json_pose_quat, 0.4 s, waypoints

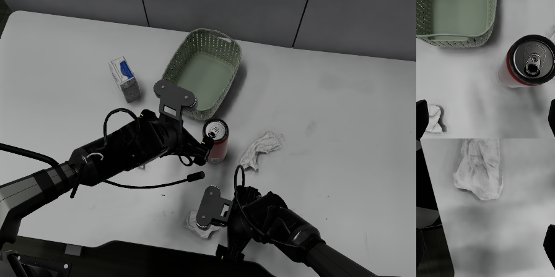R 174 -76 81, 3 25 -97, 98 -17 -2, 98. L 321 45 181, 43 -14 -89, -30 -95 0, 100. Camera 35 -51 943, 35 5 -93, 15 -99 0
{"right": {"position": [0.174, -0.076, 0.081], "rotation": [0.087, -0.761, -0.637, -0.090], "gripper": 0.098}, "left": {"position": [0.321, 0.045, 0.181], "rotation": [0.037, 0.961, -0.149, 0.230], "gripper": 0.100}}

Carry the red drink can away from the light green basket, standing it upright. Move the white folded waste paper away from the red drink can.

{"right": {"position": [0.170, -0.035, 0.077], "rotation": [0.086, -0.753, -0.646, -0.085], "gripper": 0.100}, "left": {"position": [0.343, -0.015, 0.182], "rotation": [0.013, 0.965, -0.061, 0.253]}}
